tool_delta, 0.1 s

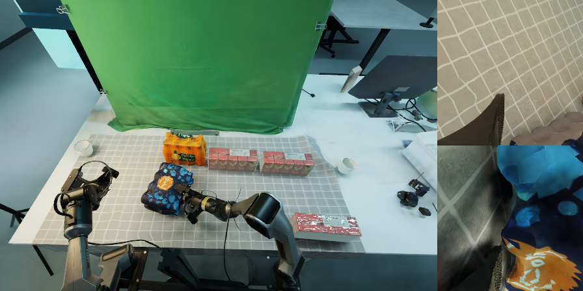R -141 827 377, -81 33 48, -32 -94 11, 98. L -407 681 338, -21 79 57, 46 -43 77, 98. Camera 890, 2 78 62, 100 -3 0

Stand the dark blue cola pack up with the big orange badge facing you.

R499506500499500500483 L500500500500500500501
